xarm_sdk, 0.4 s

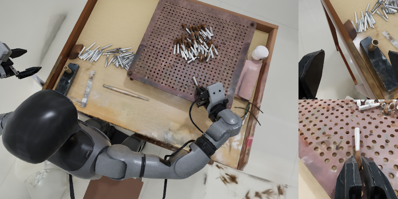R 344 -282 79, 54 65 -53, 76 -65 -4, 8. L 162 285 139, 77 -29 -57, -34 -94 1, 80. Camera 87 -193 749, 21 9 -97, 44 -90 1
right.set_servo_cartesian([343.8, -281.9, 79.0, -176.1, -57.6, 45.9])
right.set_gripper_position(86)
left.set_servo_cartesian([161.6, 285.0, 138.9, 178.8, -55.1, -19.0])
left.set_gripper_position(850)

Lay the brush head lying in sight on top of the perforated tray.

right.set_servo_cartesian([346.8, -282.6, 78.9, -178.0, -57.4, 47.7])
right.set_gripper_position(301)
left.set_servo_cartesian([161.6, 285.1, 139.0, 178.8, -55.1, -19.0])
